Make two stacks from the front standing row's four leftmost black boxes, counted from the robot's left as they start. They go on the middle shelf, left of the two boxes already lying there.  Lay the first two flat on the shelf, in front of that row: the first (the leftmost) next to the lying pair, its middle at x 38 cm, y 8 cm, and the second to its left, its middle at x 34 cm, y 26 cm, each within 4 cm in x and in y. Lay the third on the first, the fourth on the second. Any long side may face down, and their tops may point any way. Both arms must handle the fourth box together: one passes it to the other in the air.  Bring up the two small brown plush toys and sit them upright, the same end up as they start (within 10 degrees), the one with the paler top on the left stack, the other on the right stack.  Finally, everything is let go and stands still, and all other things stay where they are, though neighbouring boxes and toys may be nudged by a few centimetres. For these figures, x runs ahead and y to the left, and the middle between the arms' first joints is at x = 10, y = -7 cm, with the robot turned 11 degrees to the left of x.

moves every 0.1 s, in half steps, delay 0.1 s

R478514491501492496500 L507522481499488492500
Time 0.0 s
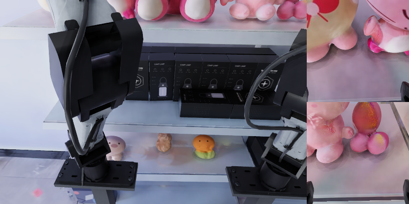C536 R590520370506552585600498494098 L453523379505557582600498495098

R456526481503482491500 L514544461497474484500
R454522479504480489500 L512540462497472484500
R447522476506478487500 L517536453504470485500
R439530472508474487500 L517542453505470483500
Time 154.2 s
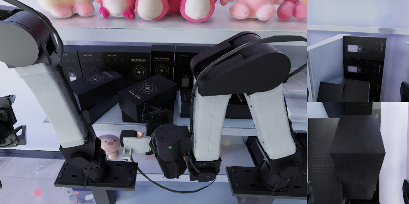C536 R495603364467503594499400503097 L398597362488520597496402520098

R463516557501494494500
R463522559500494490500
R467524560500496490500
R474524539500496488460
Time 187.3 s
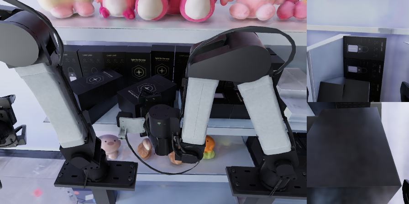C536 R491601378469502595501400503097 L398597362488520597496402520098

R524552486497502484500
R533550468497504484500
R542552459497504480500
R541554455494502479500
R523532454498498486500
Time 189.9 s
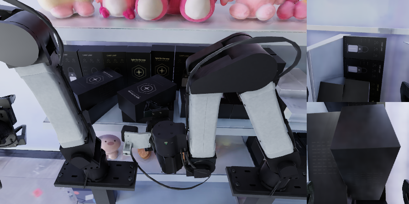C536 R497607367470505595507401508097 L398597362488520597496402520098

R544548497481520556500
R548546498481522560500
R550546498484522561500
R552546498486522561500
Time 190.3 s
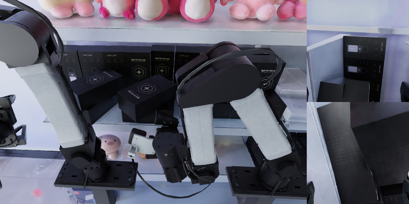C536 R502616365475509596530406516097 L398597362488520597496402520098

R550546498488522563500
R548542498489522567500
R532548499491522568500
R518552499491520568500
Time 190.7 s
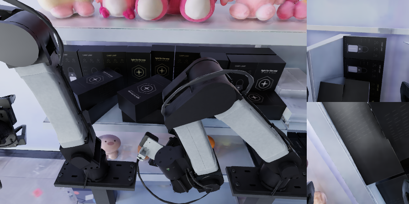C536 R509626365480510597554418520097 L398597362488520597496402520098

R506564499492518564500
R500568500492516560500
R502564502492512550500
R500560514491514546500
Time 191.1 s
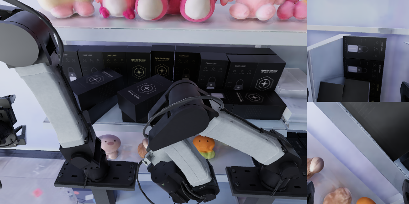C536 R510639364482512598573434521097 L398597362488520597496402520098

R496562527491516542500
R492568538488516540500
R496552535491514530500
R491550542491514530500
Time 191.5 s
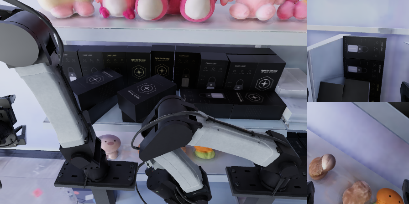C536 R510650367486515598583449520097 L398597362488520597496402520098

R482550550491516532500
R483554556491518532500
R481554560491518532500
R478552562491518534500
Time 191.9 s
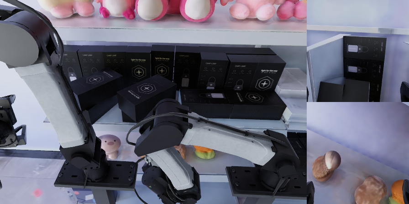C536 R507659374491518598591462515097 L398597362488520597496402520098

R476548565491516534500
R477548569494516535500
R477550571494516535500
R479550572493518532500
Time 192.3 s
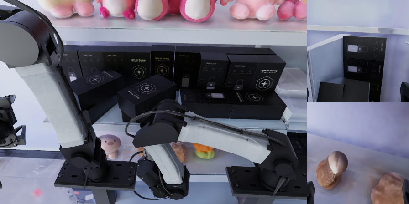C536 R503668384496521598597478509097 L398597362488520597496402520098

R469546560497514533500
R459538547500510535500
R461536535501506528500
R469530531502506524500
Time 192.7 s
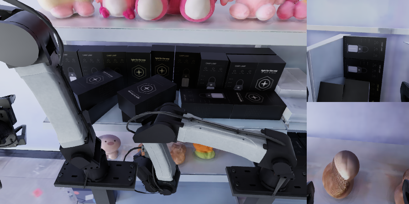C536 R497677391497523597600493505097 L398597362488520597496402520098

R484516527503506516500
R489514522502506512500
R491514520504506510500
R491516520504506510500
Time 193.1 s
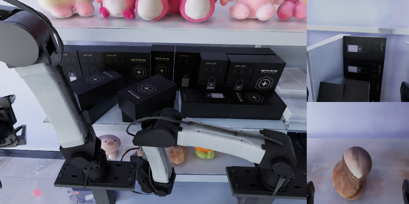C536 R493680393496522597600500505097 L398597362488520597496402520098

R495516519503506508500
R495512519503506506500
R495510519503506506500
R495510519503506506500
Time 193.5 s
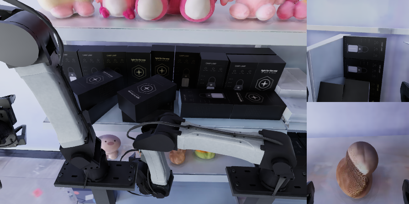C536 R491683393495522597600503504097 L398597362488520597496402520098

R497508519503506506500
R501504518503506504500
R503500516503506504500
R505498515502506502500
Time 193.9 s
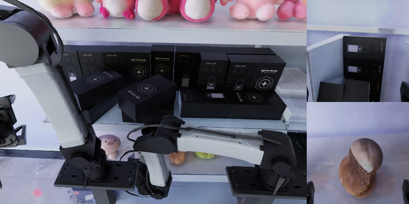C536 R490684393495521598600504504097 L398597362488520597496402520098

R505498515502506502500
R507498515
R507498515
R506498513
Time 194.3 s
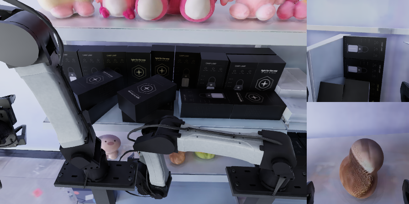C536 R490685394496521598600505503097 L398597362488520597496402520098

R506498509
R503498504
hold
hold
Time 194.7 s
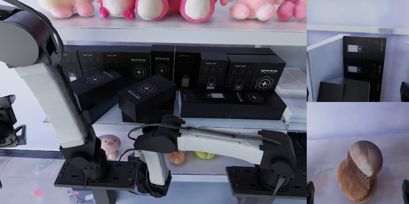C536 R490684395496521598600506502097 L398597362488520597496402520098

hold
R498508514499500496500
R493520530499498492500
R493526542498496490500
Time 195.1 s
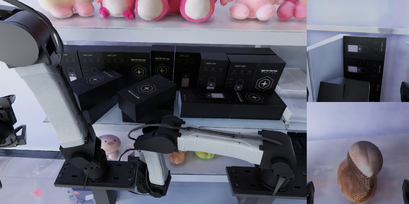C536 R490685397498520598600506501097 L398597362488520597496402520098

R491530544498494490500
R487530543496492490500
R483530543497492492500
R485528543497492496500
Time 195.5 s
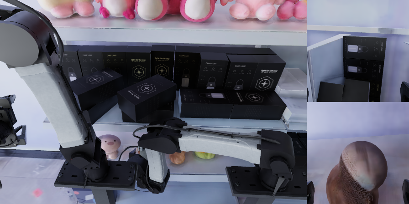C536 R491690405501520598600502499097 L398597362488520597496402520098

R486526541498492498500
R489522530498492498500
R488512514498492498460
R484504503498492498460
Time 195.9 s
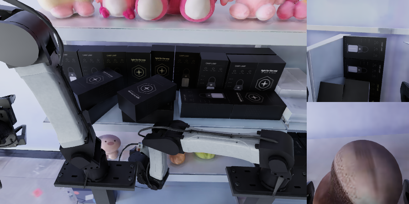C536 R491694411501520598600502498077 L398597362488520597496402520098

R484500501498492500463
R486500500498494500475
R486502502498494500475
R486504502498494500475
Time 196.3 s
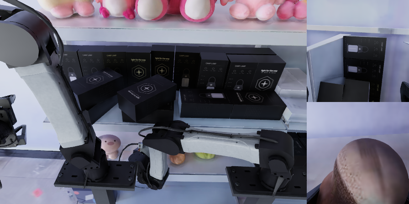C536 R491694411501520598600502499065 L398597362488520597496402520098

R489484494498494502490
R491464483498494502490
R493464483
R485466492
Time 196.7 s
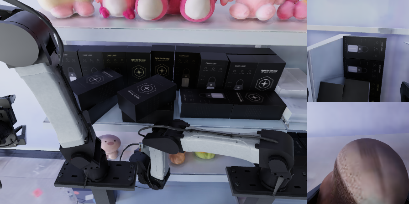C536 R493693410501522598600499499065 L398597362488520597496402520098

R475468498501496508490
R472468501502496510490
R470466501502496510490
R468468501504496510490
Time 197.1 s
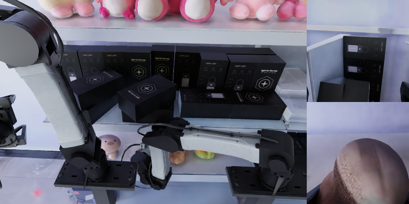C536 R494693409501522597600499499065 L398597362488520597496402520098

R472474503504498510490
R482484501501498506490
R494494501
hold
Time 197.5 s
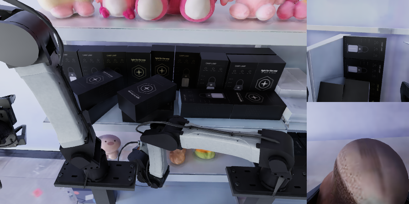C536 R490689409499521598600503501065 L398597362488520597496402520098

hold
R502504500
hold
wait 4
R508490485
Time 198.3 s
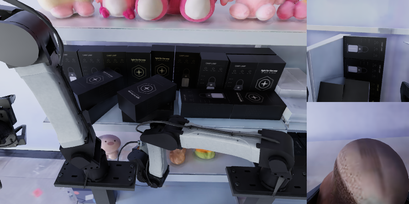C536 R490689409499521598600503501065 L398597362488520597496402520098

R515480469498500502490
R526462447
R530444434501500504490
R538428425503500504490
